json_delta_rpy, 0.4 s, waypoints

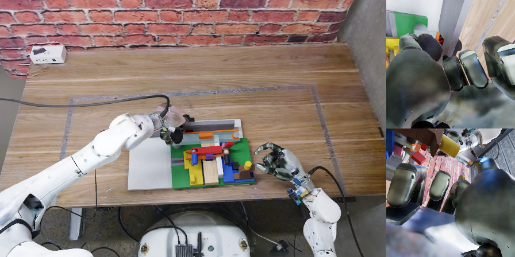R 391 -203 193, -1 87 49, -100 -1 0, 29, tips 41 -141 240, 43 -179 240, 32 -140 150, 53 -143 142, 67 -149 120. L 533 64 125, 1 -1 -100, 86 -51 1, 63, tips -13 131 242, -13 206 239, 4 149 142, 22 154 132, 41 162 118. Camera 0 22 1123, 48 -2 -88, -5 -100 0

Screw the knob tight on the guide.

{"right": {"position": {"x": 0.1, "y": -0.2, "z": 0.1}, "rotation": {"roll": 0.0, "pitch": -0.1, "yaw": 0.0}, "grip": 0.32, "thumb": {"thumb_x": 0.0, "thumb_y": -0.6, "thumb_z": -0.2}, "index": {"index_x": 0.0, "index_y": 0.3, "index_z": -0.1}}, "left": {"position": {"x": -5.5, "y": -5.5, "z": -1.1}, "rotation": {"roll": -0.8, "pitch": 0.3, "yaw": 17.3}, "grip": 0.69, "thumb": {"thumb_x": 0.1, "thumb_y": 0.2, "thumb_z": 0.0}, "index": {"index_x": 0.1, "index_y": -0.2, "index_z": 0.0}, "ring": {"ring_x": 0.0, "ring_y": -0.1, "ring_z": 0.1}, "little": {"little_x": 0.0, "little_y": 0.1, "little_z": 0.0}}}
